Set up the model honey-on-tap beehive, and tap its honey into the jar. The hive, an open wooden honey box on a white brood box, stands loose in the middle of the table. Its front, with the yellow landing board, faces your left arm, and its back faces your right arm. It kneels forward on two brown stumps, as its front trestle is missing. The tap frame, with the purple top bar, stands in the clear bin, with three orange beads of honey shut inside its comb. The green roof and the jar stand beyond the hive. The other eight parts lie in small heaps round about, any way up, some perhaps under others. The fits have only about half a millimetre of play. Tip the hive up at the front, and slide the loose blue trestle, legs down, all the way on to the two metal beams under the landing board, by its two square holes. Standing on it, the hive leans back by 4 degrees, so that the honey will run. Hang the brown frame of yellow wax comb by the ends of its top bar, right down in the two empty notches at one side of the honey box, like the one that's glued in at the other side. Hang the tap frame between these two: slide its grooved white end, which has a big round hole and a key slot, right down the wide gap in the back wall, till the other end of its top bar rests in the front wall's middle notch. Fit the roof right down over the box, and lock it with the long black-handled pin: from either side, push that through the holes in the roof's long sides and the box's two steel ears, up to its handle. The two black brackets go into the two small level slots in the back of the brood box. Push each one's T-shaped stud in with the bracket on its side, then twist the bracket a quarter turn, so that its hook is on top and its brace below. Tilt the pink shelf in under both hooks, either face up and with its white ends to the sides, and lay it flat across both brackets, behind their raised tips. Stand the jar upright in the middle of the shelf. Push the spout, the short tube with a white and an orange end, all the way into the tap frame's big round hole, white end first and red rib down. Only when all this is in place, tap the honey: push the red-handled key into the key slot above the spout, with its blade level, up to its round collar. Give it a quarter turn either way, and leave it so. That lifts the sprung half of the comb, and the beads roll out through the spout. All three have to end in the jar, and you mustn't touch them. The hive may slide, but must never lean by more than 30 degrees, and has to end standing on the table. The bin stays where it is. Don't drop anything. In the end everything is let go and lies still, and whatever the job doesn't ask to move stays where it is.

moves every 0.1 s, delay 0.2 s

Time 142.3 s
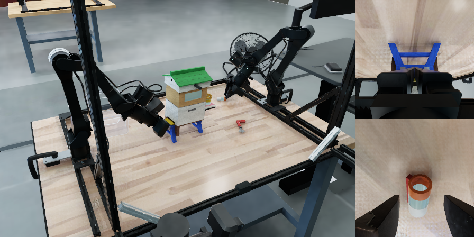C531 R559676593445583499502501400033 L487666510565564541447500585000

R495506500
R497504500
hold
R501500500500500500476
R501500499500500500476
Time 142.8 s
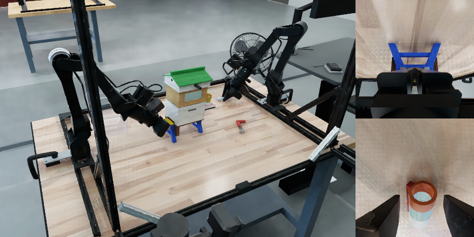C531 R558679593445584500502501400033 L487666510565564541447500585000

R501500500500500500486
R500500500500500500490
R500500500500500500490
R499500500500500500490
hold
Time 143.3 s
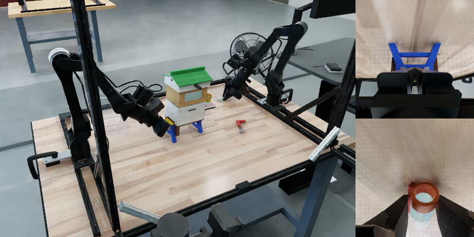C531 R558679593445584500502501400020 L487666510565564541447500585000

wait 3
R500491500
R500482499
R492474486493494499490
R486472473486488497490
R480468463480483496490
R478468458478482494490
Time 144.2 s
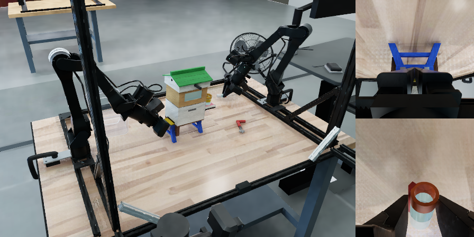C531 R555670588447584488509492401020 L487666510565564541447500585000

R478467457477483494490
R479466458477484494490
R480465458477486494490
R480464458478487494490
R480467457479489494490
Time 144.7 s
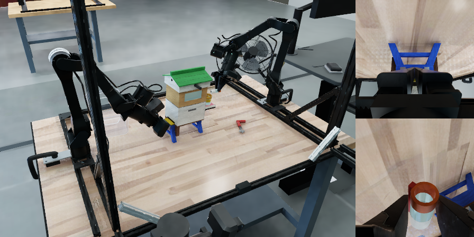C531 R544653568465575444532453418020 L487666510565564541447500585000

R480468456479490494490
R482473452479491494490
R485477450480492494490
R489489457486494496490
R490497467491496498490
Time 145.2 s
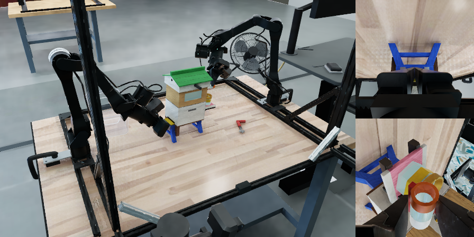C531 R535639545484552416538425446020 L487666510565564541447500585000

R491502481496498499490
R491504490
R494503497
R498501499
hold
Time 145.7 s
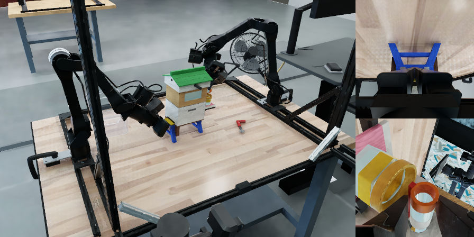C531 R530639535487546412538420453020 L487666510565564541447500585000

hold
hold
hold
R500500500503501502490
R500499500505501504490
R500499499504501503490
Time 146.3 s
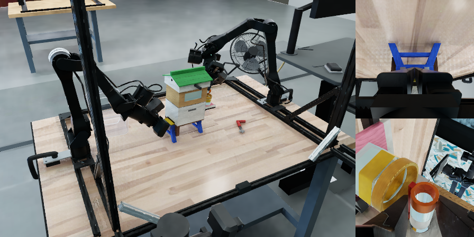C531 R530639535487546412538421452020 L487666510565564541447500585000

hold
hold
hold
hold
hold
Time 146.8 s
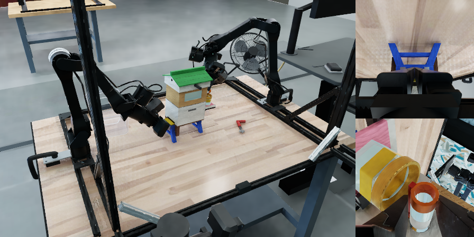C531 R530639535485549414540424449020 L487666510565564541447500585000

R496499498
R493499496
R492499495
R493499496
R494499496
R496499498
R496499499
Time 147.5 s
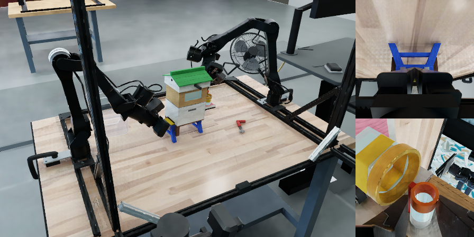C531 R527639533485550415540424449020 L487666510565564541447500585000

R496499497
R495500497
R495499497
R496499498
hold
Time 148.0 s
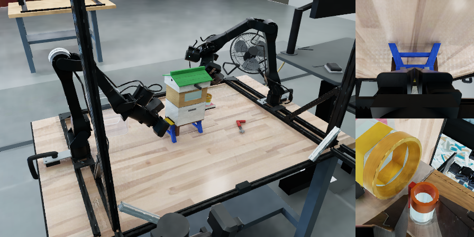C531 R525639532485550415540424449020 L487666510565564541447500585000

R499500500500499500491
R499500500500499500491
R499500500500500501491
hold
hold
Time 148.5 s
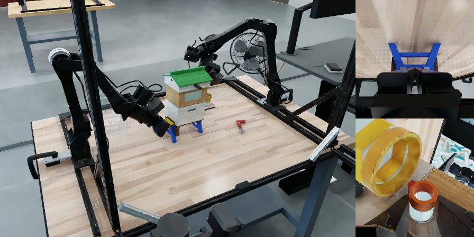C531 R525639532485550414540424449019 L487666510565564541447500585000

hold
hold
R500499500500500500514
R500499500500500500507
hold
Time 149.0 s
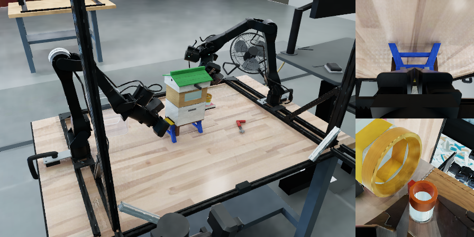C531 R525639532485549414540424449020 L487666510565564541447500585000

hold
hold
hold
hold
R505498508
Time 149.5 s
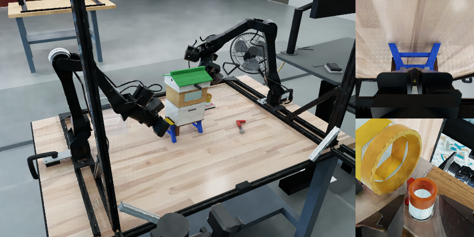C531 R525638532485549414540424449025 L487666510565564541447500585000

R511496515
R517495519500498504500
R521496517500495507500
R518496512503488519500
R514495507505482530500
R513498502507478536500
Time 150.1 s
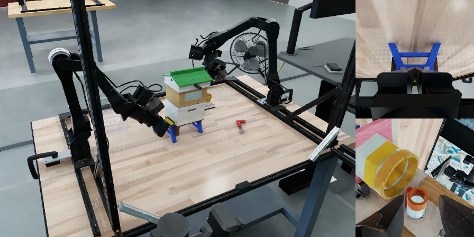C531 R532636539486548414551429452025 L487666510565564541447500585000

R513501501508477537500
R514504499509476537500
R513506499509475538500
R513508498509474538500
R513509499509474539500
